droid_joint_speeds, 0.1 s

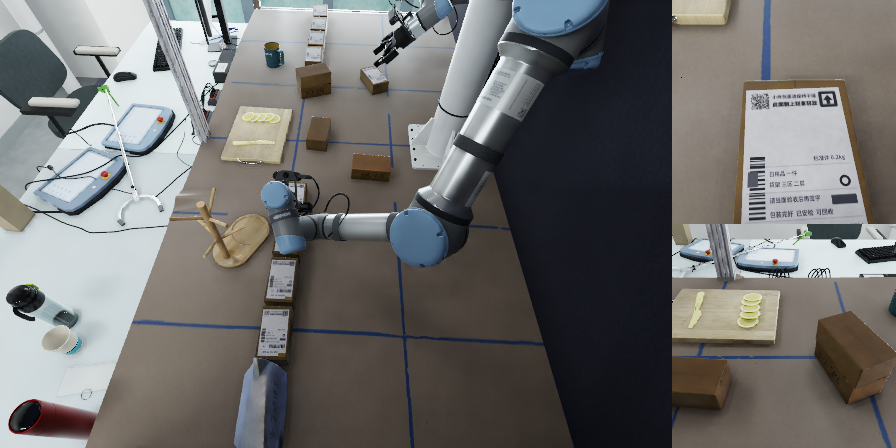R joints -6 -85 144 -113 39 99, 290 -229 245, 72 -1 -69, -1 -100 0, 88. L joints -56 -116 -57 -164 -143 20, 574 387 38, -1 -50 -87, -100 1 0, 85. Camera 408 1111 1003, 1 -57 -82, -100 -3 1

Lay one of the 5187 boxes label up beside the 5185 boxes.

[0.00, 0.00, 0.00, 0.00, 0.00, 0.00, 0.00, -0.02, 0.02, -0.04, 0.03, -0.02, 0.01, 0.00]
